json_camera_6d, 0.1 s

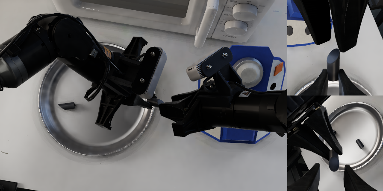R 50 16 700, -74 -3 67, 63 -38 68, 29. L 5 7 732, 57 42 70, -37 90 -24, 12. Camera 893, 0 -22 -98
{"right": {"position": [0.050, 0.016, 0.700], "rotation": [-0.235, -0.926, -0.296, 0.630, -0.377, 0.679], "gripper": 0.029}, "left": {"position": [0.005, 0.007, 0.732], "rotation": [0.729, 0.128, -0.672, -0.374, 0.897, -0.236], "gripper": 0.012}}

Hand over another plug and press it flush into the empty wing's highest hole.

{"right": {"position": [0.050, 0.015, 0.701], "rotation": [-0.234, -0.925, -0.300, 0.632, -0.379, 0.676], "gripper": 0.030}, "left": {"position": [0.005, 0.007, 0.732], "rotation": [0.730, 0.129, -0.671, -0.375, 0.897, -0.235], "gripper": 0.008}}
